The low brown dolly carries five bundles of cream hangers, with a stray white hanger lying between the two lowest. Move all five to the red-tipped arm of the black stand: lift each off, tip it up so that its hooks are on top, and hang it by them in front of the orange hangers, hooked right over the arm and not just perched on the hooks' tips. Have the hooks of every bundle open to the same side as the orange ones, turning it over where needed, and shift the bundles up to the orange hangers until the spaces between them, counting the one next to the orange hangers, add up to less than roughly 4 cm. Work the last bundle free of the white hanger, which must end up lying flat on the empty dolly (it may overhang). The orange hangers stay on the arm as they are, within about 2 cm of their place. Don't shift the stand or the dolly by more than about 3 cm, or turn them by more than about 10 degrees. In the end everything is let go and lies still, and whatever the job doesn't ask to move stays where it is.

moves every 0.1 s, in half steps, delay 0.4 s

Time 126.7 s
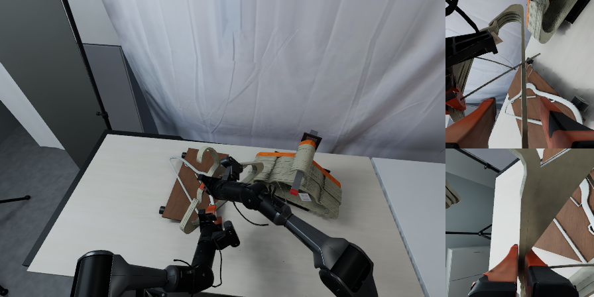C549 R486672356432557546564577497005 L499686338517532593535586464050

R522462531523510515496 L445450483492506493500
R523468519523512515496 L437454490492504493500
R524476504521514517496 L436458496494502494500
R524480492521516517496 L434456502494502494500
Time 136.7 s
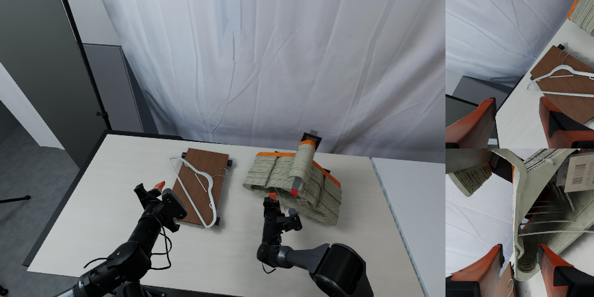C549 R554697360522517596538589475044 L463651338512537592554575463050

R502506494
R502504496
hold
hold
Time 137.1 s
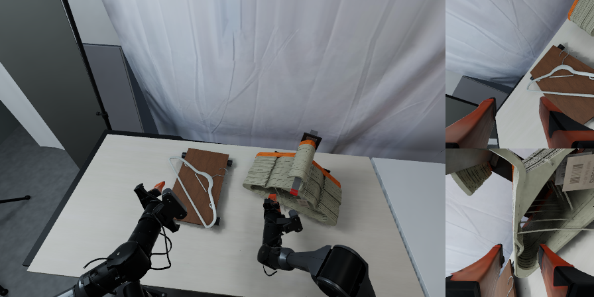C549 R554698359521518596538589475044 L463651338512537592554575463050

hold
hold
hold
hold
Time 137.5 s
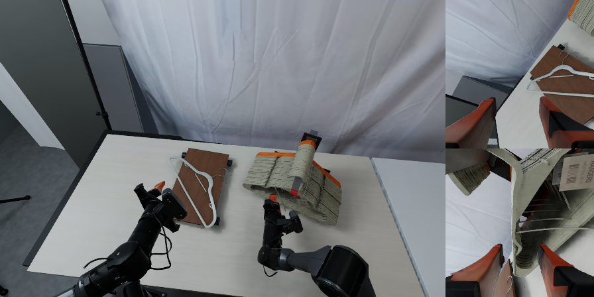C549 R554698358521518596537589475044 L463651338512537592554575463050

hold
hold
hold
hold
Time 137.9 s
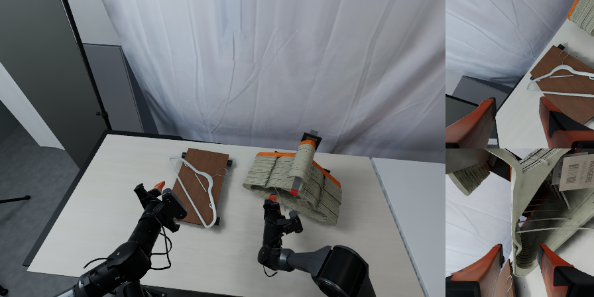C549 R554698358521519596537589475044 L463651338512537592554575463050

hold
hold
hold
hold
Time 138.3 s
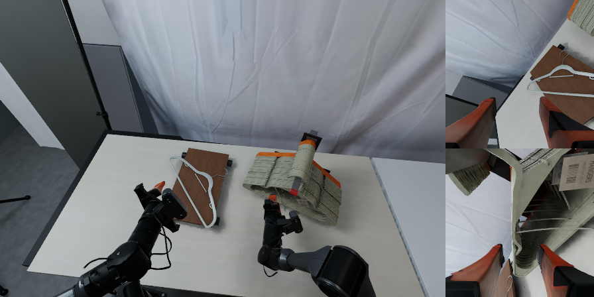C549 R554698358521519596537589475044 L463651338512537592554575463050

done
